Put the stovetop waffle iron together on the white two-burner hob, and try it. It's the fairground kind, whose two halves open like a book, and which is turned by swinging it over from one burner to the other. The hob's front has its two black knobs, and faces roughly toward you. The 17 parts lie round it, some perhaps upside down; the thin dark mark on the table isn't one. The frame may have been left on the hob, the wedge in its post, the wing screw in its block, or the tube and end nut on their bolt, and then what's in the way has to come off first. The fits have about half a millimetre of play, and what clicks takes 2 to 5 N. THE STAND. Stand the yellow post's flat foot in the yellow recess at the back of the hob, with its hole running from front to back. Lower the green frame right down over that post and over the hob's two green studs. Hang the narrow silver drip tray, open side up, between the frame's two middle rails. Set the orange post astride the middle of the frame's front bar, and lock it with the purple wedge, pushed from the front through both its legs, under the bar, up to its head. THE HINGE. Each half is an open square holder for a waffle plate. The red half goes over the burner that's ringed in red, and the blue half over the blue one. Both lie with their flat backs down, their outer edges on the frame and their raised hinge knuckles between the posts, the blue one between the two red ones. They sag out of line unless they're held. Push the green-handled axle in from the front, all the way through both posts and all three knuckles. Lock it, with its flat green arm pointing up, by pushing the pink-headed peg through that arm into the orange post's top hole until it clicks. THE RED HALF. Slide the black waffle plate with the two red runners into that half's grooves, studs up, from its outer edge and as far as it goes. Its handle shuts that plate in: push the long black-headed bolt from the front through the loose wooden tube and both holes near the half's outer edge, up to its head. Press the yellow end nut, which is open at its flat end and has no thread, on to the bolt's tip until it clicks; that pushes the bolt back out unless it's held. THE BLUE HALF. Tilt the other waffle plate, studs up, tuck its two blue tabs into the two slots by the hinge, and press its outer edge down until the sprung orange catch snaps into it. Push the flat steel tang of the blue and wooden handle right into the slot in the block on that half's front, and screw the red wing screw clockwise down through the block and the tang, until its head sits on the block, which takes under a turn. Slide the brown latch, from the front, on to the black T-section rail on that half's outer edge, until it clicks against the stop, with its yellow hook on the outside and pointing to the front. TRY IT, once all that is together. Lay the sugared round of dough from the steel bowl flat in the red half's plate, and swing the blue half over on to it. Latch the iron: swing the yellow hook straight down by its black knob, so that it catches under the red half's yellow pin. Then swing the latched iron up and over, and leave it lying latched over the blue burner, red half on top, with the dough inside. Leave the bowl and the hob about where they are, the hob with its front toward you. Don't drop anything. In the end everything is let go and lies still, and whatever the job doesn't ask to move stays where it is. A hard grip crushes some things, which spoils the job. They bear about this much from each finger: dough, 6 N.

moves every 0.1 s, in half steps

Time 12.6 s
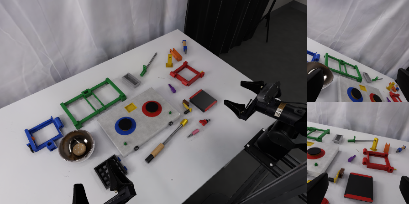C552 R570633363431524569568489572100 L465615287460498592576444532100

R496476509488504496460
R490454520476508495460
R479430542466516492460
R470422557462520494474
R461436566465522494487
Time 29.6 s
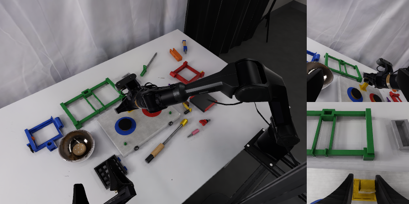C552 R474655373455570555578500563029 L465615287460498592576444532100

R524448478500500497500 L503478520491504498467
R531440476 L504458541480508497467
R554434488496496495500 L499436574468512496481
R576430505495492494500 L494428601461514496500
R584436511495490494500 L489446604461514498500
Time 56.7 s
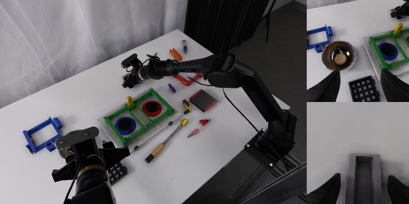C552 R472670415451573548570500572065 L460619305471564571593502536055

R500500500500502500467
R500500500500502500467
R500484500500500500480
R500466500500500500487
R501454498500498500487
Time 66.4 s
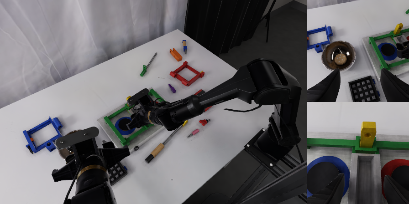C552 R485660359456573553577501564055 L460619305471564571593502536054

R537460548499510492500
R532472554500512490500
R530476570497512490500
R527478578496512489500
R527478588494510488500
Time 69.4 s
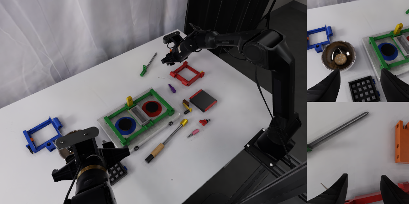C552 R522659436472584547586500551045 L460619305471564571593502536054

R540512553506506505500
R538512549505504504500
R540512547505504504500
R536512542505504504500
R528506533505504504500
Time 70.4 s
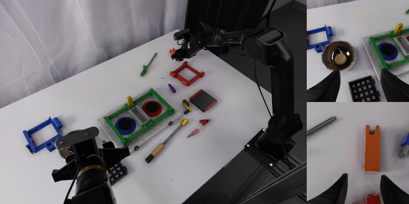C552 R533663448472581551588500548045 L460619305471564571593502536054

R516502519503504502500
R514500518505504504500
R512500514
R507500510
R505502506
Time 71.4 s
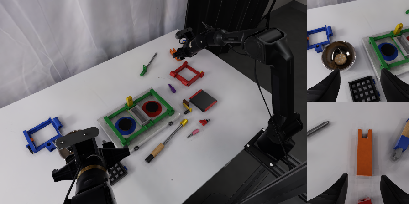C552 R535663450472580553588500547045 L460619305471564571593502536054

hold
hold
hold
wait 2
R496512509
R492522517
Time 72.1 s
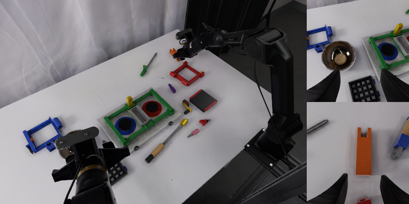C552 R535665450472580553589500546045 L460619305471564571593502536054

R491522518
R491516518
R490508520
R490506520
R492502514
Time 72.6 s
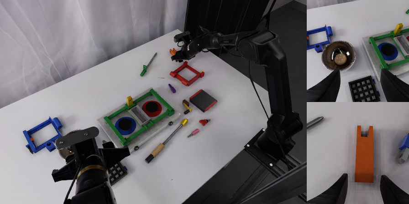C552 R534670453473581552589500547045 L460619305471564571593502536054

R493502512
R492504514
R491504516
R491506516
R493500512
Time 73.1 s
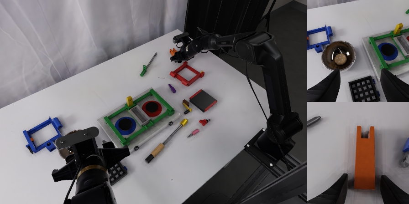C552 R533672455473581552589500547045 L460619305471564571593502536054

R496496509
R497492508
R498492506
R498492506
R496492505
R496492505
R498494503
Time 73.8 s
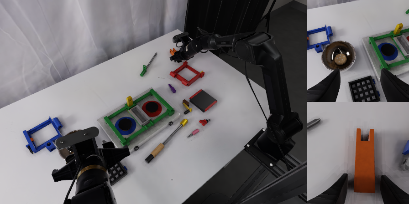C552 R532672456472580553589500547045 L460619305471564571593502536054

hold
hold
hold
R500500500500500500466
R500500500500500500466
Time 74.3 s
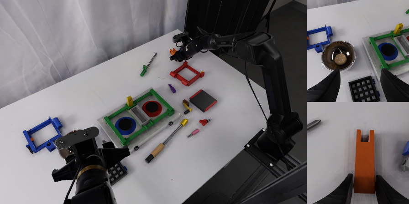C552 R532672456472580553589500547028 L460619305471564571593502536054

R500500500500500500480
R500500500500500500486
R500500500500500500486
R500500500500500500486
R500484500
R501468498
R501454498
R501442498
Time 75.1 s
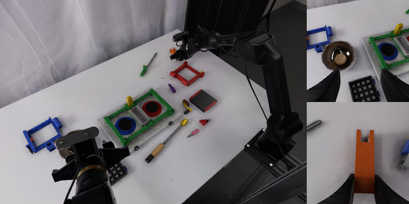C552 R533671455473581552589500546026 L460619305471564571593502536054

R500452500
R500466500
R500480500
R501486498
R500486500
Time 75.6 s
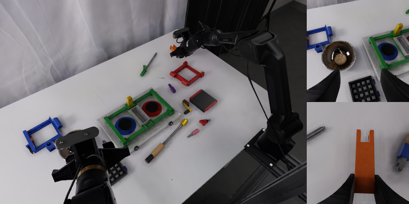C552 R532666455473580553589500546026 L460619305471564571593502536054

R500486500
R500486500
R500490500
R500494500
hold
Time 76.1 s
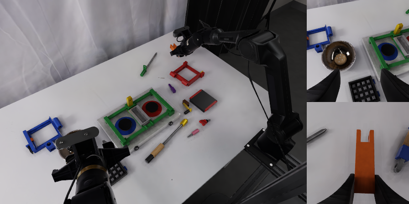C552 R532664455472580553589500547026 L460619305471564571593502536054

hold
hold
R486496482492506507490
R472490461485512514490
R457484440476518522490
R448482423470522527490
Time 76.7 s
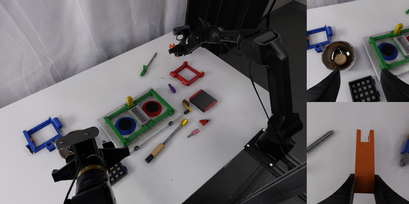C552 R529661451470581550591510540026 L460619305471564571593502536054

R460492437476516519490
R462494437474516518490
R462494431473518520490
R470496443476514515490
R470494437475516516490
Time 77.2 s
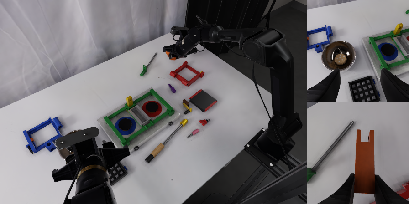C552 R522657440464584541593528526026 L460619305471564571593502536054

R464492428472516517490
R470494437475514514490
R467492430472516514490
R466490425470516517490
R472494434472514514490
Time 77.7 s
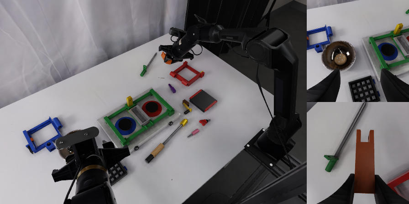C552 R515653428458585531591541510026 L460619305471564571593502536054

R471490428472514514490
R469488422469514514490
R473492430472512511490
R472490424469512512490
R473488420467514510490
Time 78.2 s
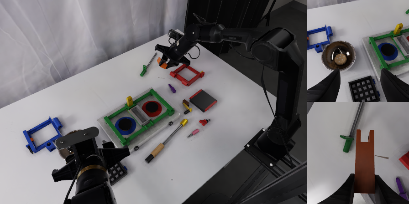C552 R510649417452585522587550495026 L460619305471564571593502536054

R478490426470512510490
R476488422468512509490
R477486418466512509490
R479488424467510508490
R481486418467510508490
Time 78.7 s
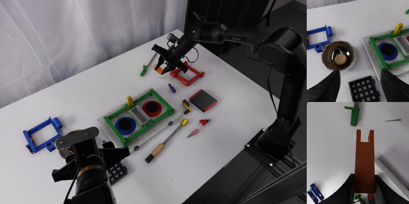C552 R504644402446584508580554476026 L460619305471564571593502536054

R480484413465510506490
R483486420468510506490
R484484415466510505490
R485484414464510505490
R488488419465508504490
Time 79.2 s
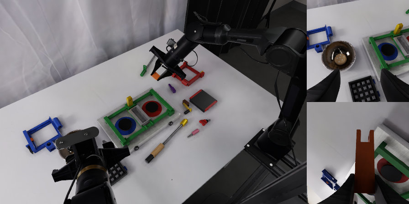C552 R500638387441581496575552459026 L460619305471564571593502536054

R489488414463506502490
R488488409460506503490
R491490416464506501490
R492492411462506501490
R494494408459506502490
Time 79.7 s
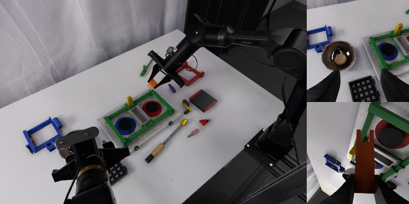C552 R498633372437576482570545444026 L460619305471564571593502536054

R496498419464504501490
R494504415463506500490
R494510408458506499490
R496514425464504498490
R498520429464506498490
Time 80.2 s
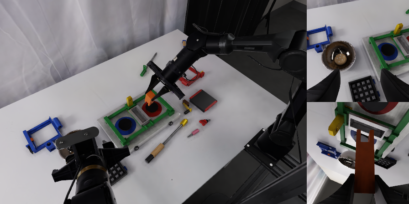C552 R496633357435569468567532433026 L460619305471564571593502536054

R500524433467506498490
R501526436467508498490
R499520454478506499490
R500520463481504498490
R501522468484504498490
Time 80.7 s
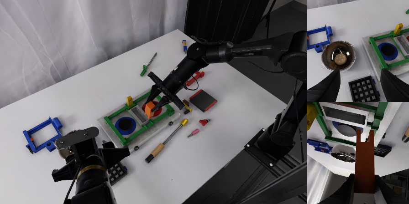C552 R496636348433563460564520425026 L460619305471564571593502536054

R501524468485504496490
R502524471485504496490
R501526478490502497490
R502528487492502497490
R503532490
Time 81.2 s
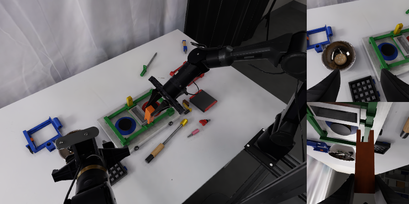C552 R496637346431560458561517423026 L460619305471564571593502536054

R502536491496500495490
R503536490496500495490
R503532490496500495490
R504528491495500494490
R503524492495498494490
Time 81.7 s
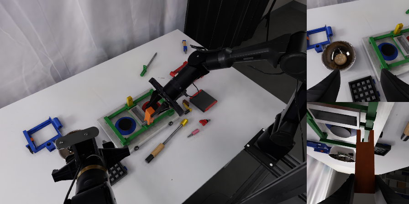C552 R496639346431560459561517423026 L460619305471564571593502536054

R504524491495498494490
R503524490495498494490
R503522490495498494490
R503518492496500495490
R503510492
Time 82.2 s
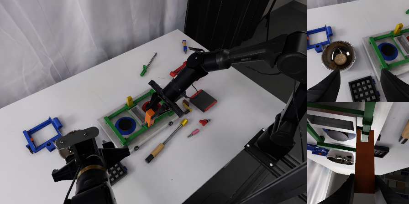C552 R496642345432561458562515423026 L460619305471564571593502536054

R504506495
hold
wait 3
R499504502
R498510503
R498514506
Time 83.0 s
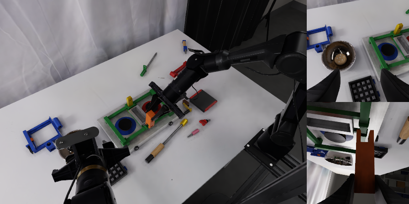C552 R496643344433561457562514422026 L460619305471564571593502536054

R498516506
R499510504
R500504503
hold
hold
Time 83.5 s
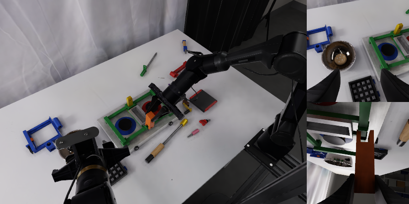C552 R496644344433561457562513422026 L460619305471564571593502536054

R498502506500500500490
R496502509498498499490
R492504511492498494490
R492504514487498490490
R493506512484498488490
R494506511484498488490
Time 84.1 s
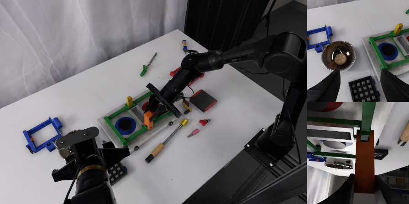C552 R495646346435561454562506422026 L460619305471564571593502536054

R497508508490498493490
R499510504495498496490
R500508503
R500508500
R500510500
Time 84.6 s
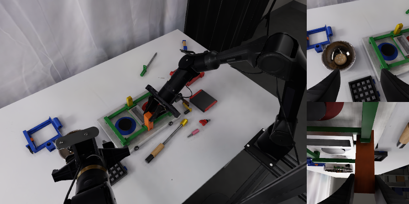C552 R494649347438561451562500422026 L460619305471564571593502536054

R500508500
R500504500
hold
hold
hold
R502502501500500500514
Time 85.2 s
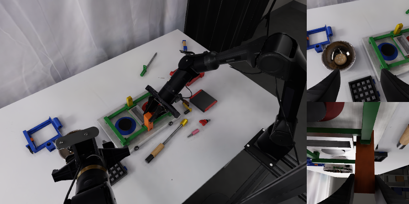C552 R494649347438561451562501422027 L460619305471564571593502536054

R502502501500500500509
R500502500500500500505
hold
hold
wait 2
R514486511
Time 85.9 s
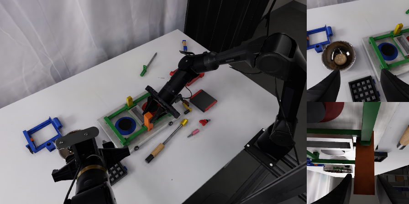C552 R494649347438561451562500422034 L460619305471564571593502536054

R527474520
R535456526507492500500
R538444523516482499500
R534442521525474496500
R533442522532470497500
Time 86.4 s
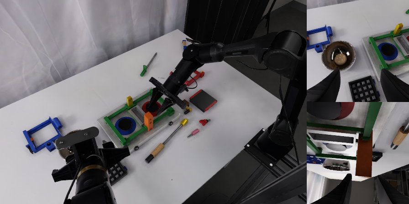C552 R500643352443565451569506428034 L460619305471564571593502536054

R533464530538472493500
R534484535540472493500
R533506542542474491500
R531518548542474491500
R530522553543474492500
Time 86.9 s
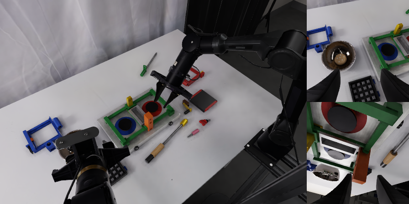C552 R506643359455580460581518445034 L460619305471564571593502536054

R529526554543472492500
R528530559544472491500
R525534564544472491500
R524536565542470491500
R524536565540470490500
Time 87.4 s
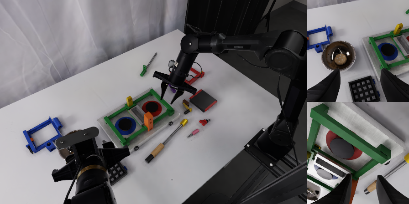C552 R512650368468591473592523468034 L460619305471564571593502536054

R522532567540468490500
R522530567540468490500
R521528568540466490500
R521526568538466489500
R518522569538464489500
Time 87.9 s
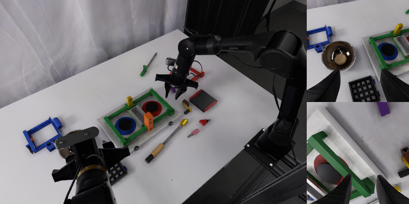C552 R517657378480597489598519495034 L460619305471564571593502536054

R518520569536464489500
R516516569536464489500
R515514566533466490500
R509506552526474492500
R505502546523478492500
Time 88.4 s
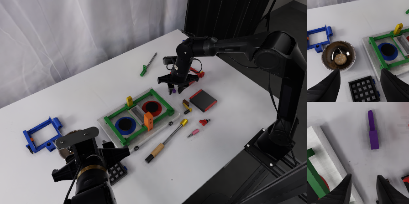C552 R521661388489599502598510519034 L460619305471564571593502536054

R503500542522480494500
R502500541521480496500
R501500536518482496500
R500498527514486498500
R500498527512488497500
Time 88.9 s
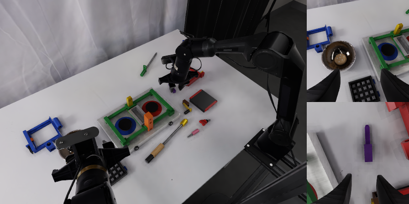C552 R523662392492599510595505530034 L460619305471564571593502536054

R500498527512486497500
R500498530514486495500
R499496532515486496500
R497494528513490500500
R496494519509494502500
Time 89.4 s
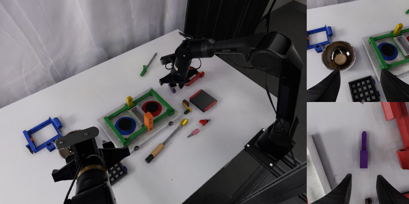C552 R524663395494599514593500537034 L460619305471564571593502536054

R494492515506496502500
R495494514506498502500
R495494514506498502500
R495494514
R496494512
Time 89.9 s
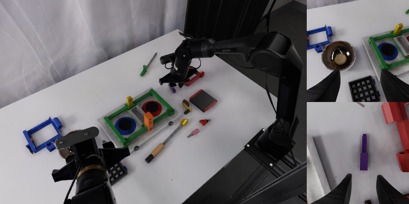C552 R523663396494599515593500538034 L460619305471564571593502536054

R498494509
R499496504
hold
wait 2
R498514503
R497528508
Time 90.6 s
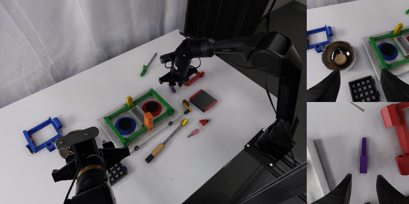C552 R523663397493598517593500538034 L460619305471564571593502536054

R498532506
R502534504
R503532502
R504530501
R506524499
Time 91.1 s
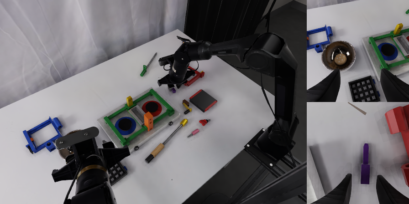C552 R522668399492598517592501538034 L460619305471564571593502536054

R507522498
R507524498
R507526498
R507528498
R505522496
